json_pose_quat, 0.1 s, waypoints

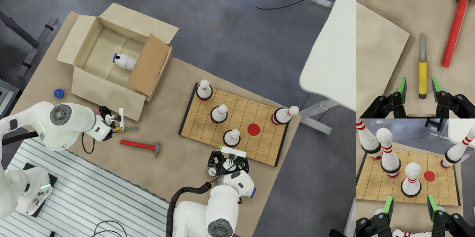R 503 -323 208, 71 10 -70, 21 -97 7, 58. L 399 148 74, 14 -20 -97, -86 -51 -2, 46. Camera 372 -188 1262, 15 9 -99, 44 -90 -1
{"right": {"position": [0.503, -0.323, 0.208], "rotation": [0.008, -0.915, -0.114, -0.387], "gripper": 0.058}, "left": {"position": [0.399, 0.148, 0.074], "rotation": [0.055, 0.862, -0.491, 0.113], "gripper": 0.046}}

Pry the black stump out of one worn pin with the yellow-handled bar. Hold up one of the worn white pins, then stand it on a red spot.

{"right": {"position": [0.505, -0.329, 0.211], "rotation": [0.008, -0.914, -0.101, -0.392], "gripper": 0.056}, "left": {"position": [0.396, 0.145, 0.072], "rotation": [0.060, 0.857, -0.501, 0.105], "gripper": 0.042}}
